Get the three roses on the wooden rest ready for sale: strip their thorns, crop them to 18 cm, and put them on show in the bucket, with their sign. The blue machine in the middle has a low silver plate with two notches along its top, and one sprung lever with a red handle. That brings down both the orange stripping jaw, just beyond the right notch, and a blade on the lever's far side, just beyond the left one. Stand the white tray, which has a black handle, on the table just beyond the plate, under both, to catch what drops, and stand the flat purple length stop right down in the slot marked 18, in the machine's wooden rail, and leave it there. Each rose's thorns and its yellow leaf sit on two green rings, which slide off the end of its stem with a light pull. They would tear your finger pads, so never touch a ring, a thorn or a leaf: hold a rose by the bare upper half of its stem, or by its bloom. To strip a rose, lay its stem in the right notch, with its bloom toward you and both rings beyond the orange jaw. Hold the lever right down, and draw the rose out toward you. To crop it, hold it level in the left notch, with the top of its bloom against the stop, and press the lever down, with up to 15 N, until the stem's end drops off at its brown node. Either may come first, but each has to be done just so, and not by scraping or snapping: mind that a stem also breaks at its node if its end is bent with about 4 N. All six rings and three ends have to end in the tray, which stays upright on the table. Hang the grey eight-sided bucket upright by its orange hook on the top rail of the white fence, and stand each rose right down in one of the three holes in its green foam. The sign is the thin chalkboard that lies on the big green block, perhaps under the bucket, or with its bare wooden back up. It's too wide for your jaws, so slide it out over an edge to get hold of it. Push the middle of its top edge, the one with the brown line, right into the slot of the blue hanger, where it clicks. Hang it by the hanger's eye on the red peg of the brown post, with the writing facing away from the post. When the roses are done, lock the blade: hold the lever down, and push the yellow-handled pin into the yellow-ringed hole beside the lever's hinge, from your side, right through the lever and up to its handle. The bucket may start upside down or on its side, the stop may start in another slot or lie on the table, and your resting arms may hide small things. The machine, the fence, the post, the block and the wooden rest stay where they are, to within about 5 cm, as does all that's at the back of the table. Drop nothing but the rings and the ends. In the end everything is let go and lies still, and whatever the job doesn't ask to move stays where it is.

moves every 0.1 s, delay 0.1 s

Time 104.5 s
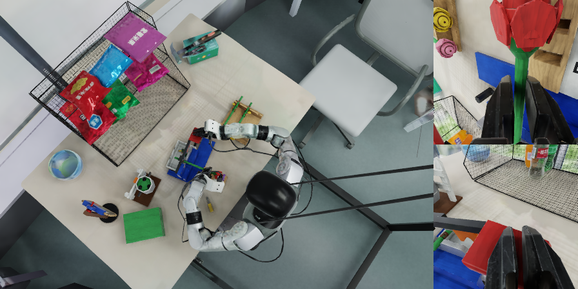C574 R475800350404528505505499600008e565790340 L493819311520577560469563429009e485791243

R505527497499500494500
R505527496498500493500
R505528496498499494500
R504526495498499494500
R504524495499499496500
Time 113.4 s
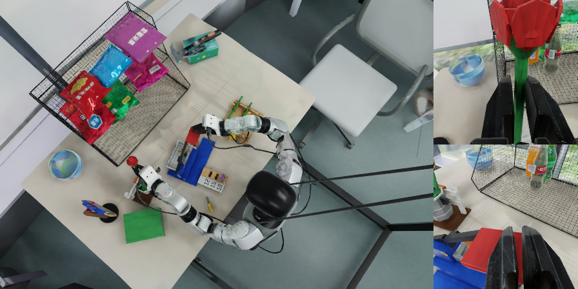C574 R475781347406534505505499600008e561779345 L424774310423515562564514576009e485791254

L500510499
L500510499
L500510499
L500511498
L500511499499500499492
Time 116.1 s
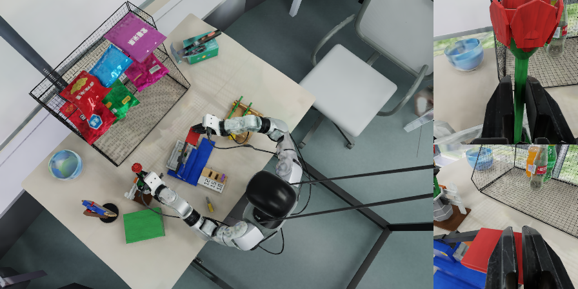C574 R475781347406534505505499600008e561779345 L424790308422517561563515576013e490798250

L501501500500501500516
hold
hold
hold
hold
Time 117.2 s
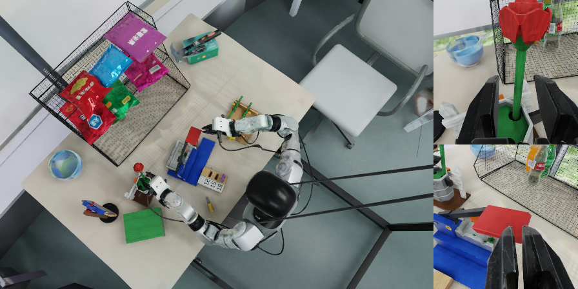C574 R487778344409540505499486599008e572773345 L430789304423516562564515575029e494802245

R539497497512495493500 L522497491502506502500
R538500499511493494519 L523495496503510503500
R537502504511493494519 L523495501504512504500
R534501509513493496511 L521495502504513505500
R530499514515493498500 L520495503505513506500
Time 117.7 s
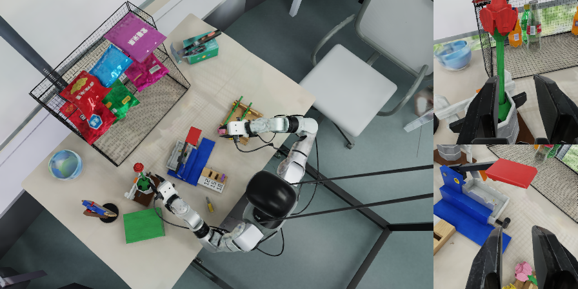C574 R506783344415553503487473595026e587768341 L440790302433512573574516565029e498805238

R528503520515493498500 L520496503504513506500
R529508524516494496500 L521496503504513506500
R520505519512497497500 L515497502503510504500
R518510520512497496500 L515498502503510503500
R519518521511496495500 L517499502503511503500
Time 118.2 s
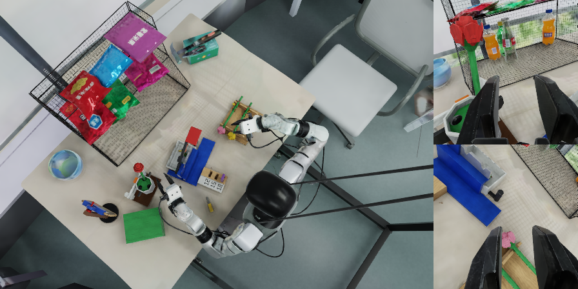C574 R516786350417556504476458588026e597772335 L449788303447503584583519552029e501806234

R525527526512496492500 L519501501503512504500
R518518519509497494500 L513500501503509503500
R516522518510496493500 L515501501503510503500
R517529518510495492500 L518502501503512503500
R520535520511496490500 L520502501503513504500
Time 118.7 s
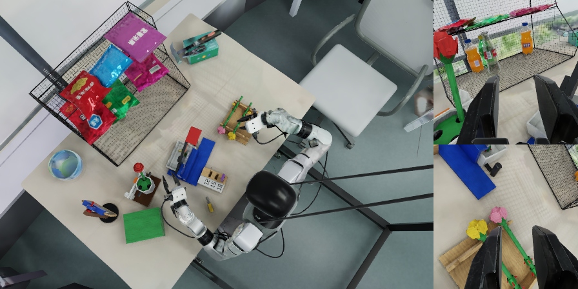C574 R523795358422562508466448578026e600774332 L456788304462496592590521538029e503807232

R519538519512495488500 L524501502504515505500
R517541517514494486500 L528501503504517506500
R513533512510495489500 L520501501503513504500e501498494
R510529509511495488500 L522501502504514504500e500498496
R508527509513495486500 L526502502504516504500
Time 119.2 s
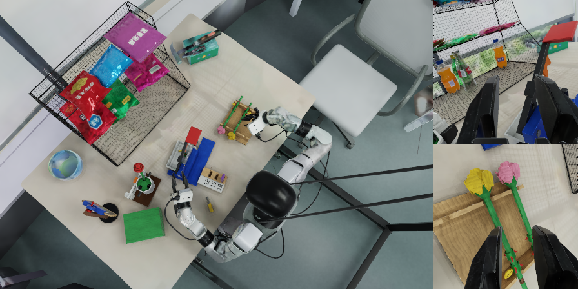C574 R529808364431571514452441566026e600774332 L467788305484489598594528519029e504807230

R506527508516495483500 L531502503505519505500
R505524507517496482500 L532502502505520505500
R504518505516496482500 L533502502505521505500
R504514505516496482500 L533501502506521506500
R505511504510498487500 L533501503506521506500
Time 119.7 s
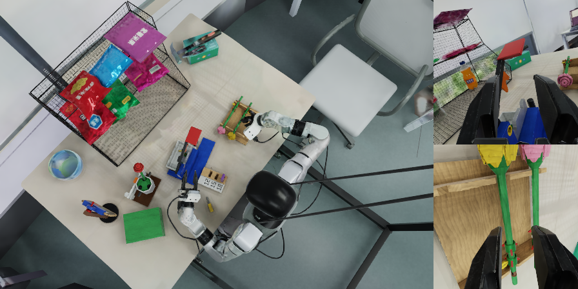C574 R528815366447580527433441545026e596771336 L481788306516482597592537491029e503807232

R506509502505501492500 L533501503506520506500
R507507501501502496500 L530501502505519505500
R505504502 L526501501504516504500
R504503502 L521502501503514503500
R504503502 L513502501502508501500
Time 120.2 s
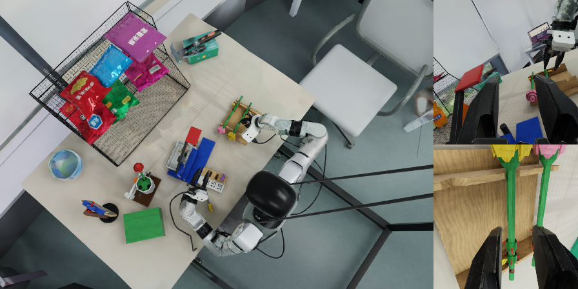C574 R529817366451582530430443542026e595769337 L493788306544479587583548470029e502807236

R504502502 L510501501502507500500
R503502501 L509501500502506500500
R502501501 L510500500502506500500
L509500500502506500500
L509500501502506500500
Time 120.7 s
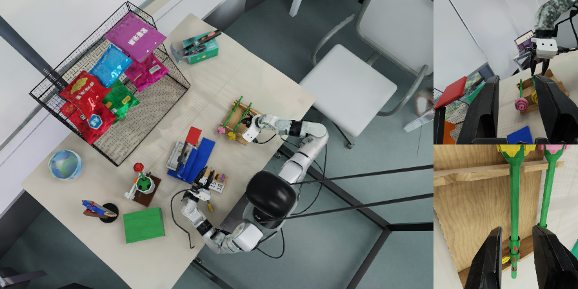C574 R530817367452583530429444543026e595769337 L498789306553479582578551463029e502808239

L508500501502506500500
L508500501501505500500
L504500500501503499500
hold
hold
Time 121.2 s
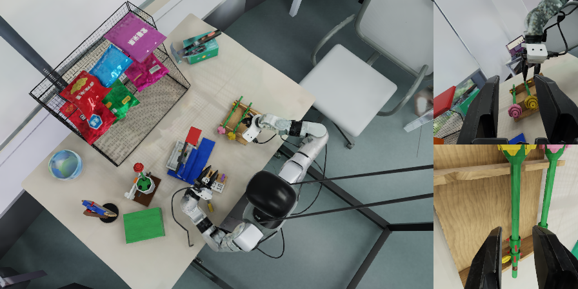C574 R530817367453583530429444543026e595769337 L500789306558479579574553459029e501808240

hold
hold
hold
hold
hold
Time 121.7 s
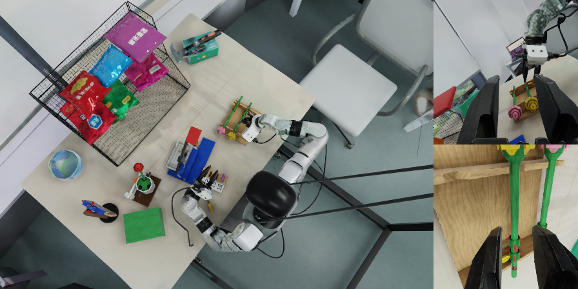C574 R530817367452583531429444543026e594770337 L500789307558478578575552459029e501808241

hold
R496507503
R492514506
R490522506
R493527505498499498500
R495522503
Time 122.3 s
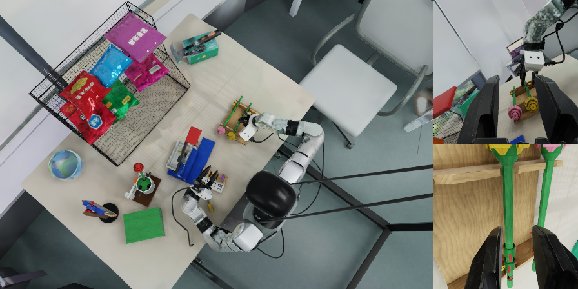C574 R526822369451582531430442543026e592773338 L500789307558478578575552459029e502808241

R497516502
R498510500
R498506499
R498503498500499500475
R497501498500499501475
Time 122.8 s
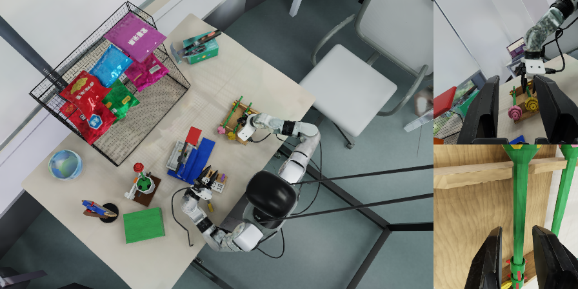C574 R526826370453583530429444543014e590777339 L500789307558478578575552459029e502808241

R497501498500499501487
R498502497499499500492
R498502497499499500492
R498502497499499500492
R499492497
